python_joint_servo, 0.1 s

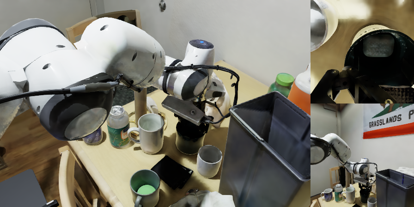R joints -12 49 22 -85 -22 130 1, 709 64 71, 0 0 -100, -26 97 0, 66. Camera 208 -417 782, 44 62 -65, 81 -58 0
arm.servo_j([-0.211, 0.859, 0.376, -1.490, -0.382, 2.274, 0.014])
arm.gripper.move(0.066)

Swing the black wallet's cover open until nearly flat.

arm.servo_j([-0.216, 0.839, 0.382, -1.494, -0.376, 2.258, 0.011])
arm.gripper.move(0.027)
